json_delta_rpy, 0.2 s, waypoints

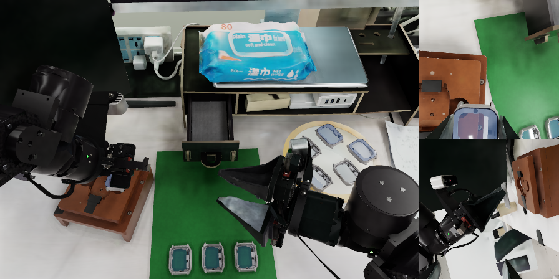R 301 -14 183, 42 90 -11, -23 -1 -97, 48. L 373 148 124, 37 -28 -89, -25 -95 19, 36. Camera 72 19 604, 59 -3 -80, -5 -100 0

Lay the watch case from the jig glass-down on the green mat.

{"right": {"position": {"x": 0.1, "y": 0.0, "z": 0.1}, "rotation": {"roll": 0.0, "pitch": -0.1, "yaw": 0.0}}, "left": {"position": {"x": -17.4, "y": -29.2, "z": 17.4}, "rotation": {"roll": -7.6, "pitch": 2.9, "yaw": 2.3}, "grip": 0.29}}
